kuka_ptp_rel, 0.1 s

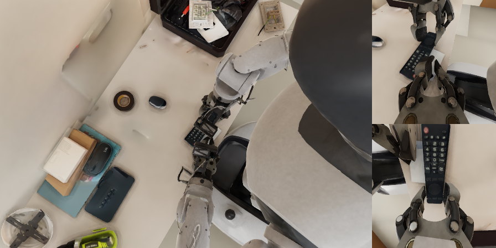R joints -72 -53 37 -118 -60 -26 73, 227 -45 22, 3 37 -93, 100 -8 0, 43. L joints 79 -39 -20 -103 74 -6 15, 186 28 27, 29 -88 -38, -95 -31 0, 0. Camera 202 155 954, 9 -14 -99, -85 -52 0

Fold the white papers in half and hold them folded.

R: PTP_REL {A1 0.89, A2 0.34, A3 -1.15, A4 0.23, A5 0.23, A6 0.86, A7 -0.62}
R: GRIP(0.0)
